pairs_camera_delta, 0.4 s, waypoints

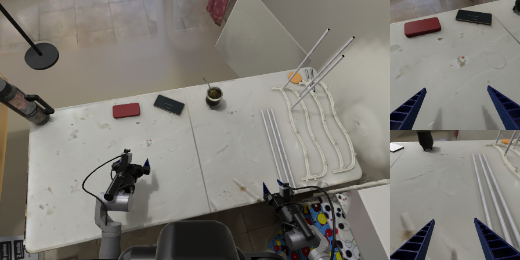R 368 253 1133, -20 -62 76, 98 -17 12, 70. L -279 136 1114, 8 -50 86, 99 11 -2, 103. Camera 1216, 5 -36 -93

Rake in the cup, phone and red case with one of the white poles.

R: position x=+83 y=+44 z=+41 rotation rx=+3.0 ry=+0.0 rz=+3.6 grip=-45
